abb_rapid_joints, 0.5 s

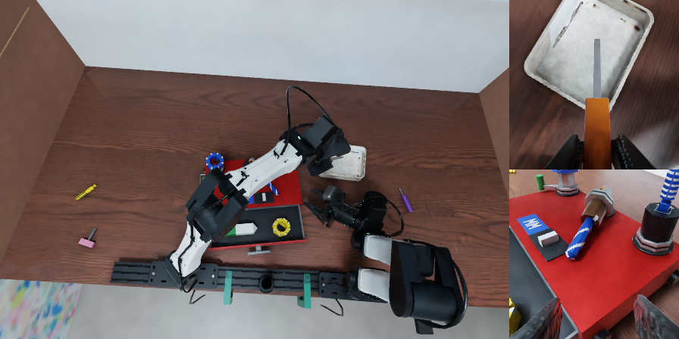R joints -3 81 7 43 -60 -30, 244 -115 101, 47 84 -27, 88 -48 2, 45. L joints -46 121 100 -37 11 19, 360 -147 136, 24 -50 -83, -91 -41 -2, 14. Camera -15 52 931, 38 1 -92, 7 -100 1
T_ROB_R: MoveAbsJ [-2.6,81.3,6.5,42.5,-60.5,-30.0], vmax, fine, tool0;
T_ROB_R: g_MoveTo 44.6;
T_ROB_L: MoveAbsJ [-46.2,120.6,100.2,-37.3,11.3,18.8], vmax, fine, tool0;
T_ROB_L: g_MoveTo 13.7;

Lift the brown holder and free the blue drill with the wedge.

T_ROB_R: MoveAbsJ [-2.6,81.3,6.5,42.5,-60.0,-30.0], vmax, fine, tool0;
T_ROB_R: g_MoveTo 43.9;
T_ROB_L: MoveAbsJ [-43.5,137.4,121.1,-40.4,25.5,32.8], vmax, fine, tool0;
T_ROB_L: g_MoveTo 0.0;
